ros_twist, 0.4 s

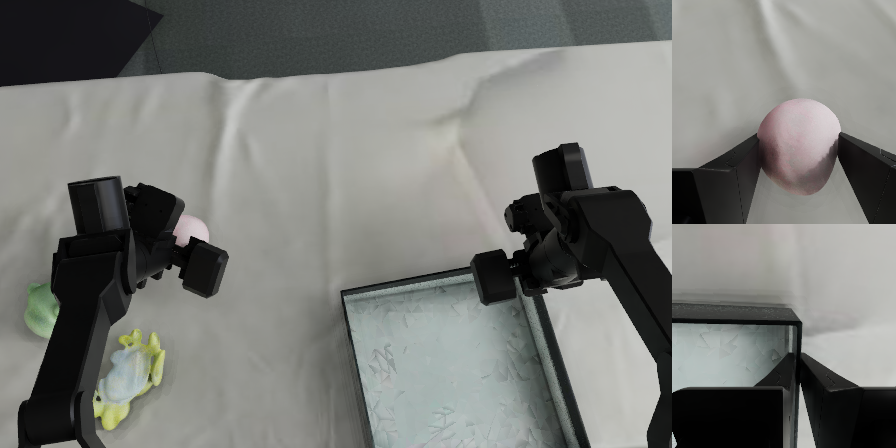R 446 -244 70, 7 0 -100, 10 -100 1, 2. L 563 220 56, 50 -30 -81, -50 -86 1, 50. Camera 204 46 944, 37 -4 -93, -11 -99 0

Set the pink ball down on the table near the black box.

right_twist: {linear: {x: 0.000, y: 0.000, z: 0.000}, angular: {x: 0.00, y: 0.00, z: 0.00}}
right_gripper: {position: 0.000}
left_twist: {linear: {x: 0.004, y: -0.006, z: 0.008}, angular: {x: 0.00, y: 0.00, z: 0.01}}
left_gripper: {position: 0.044}
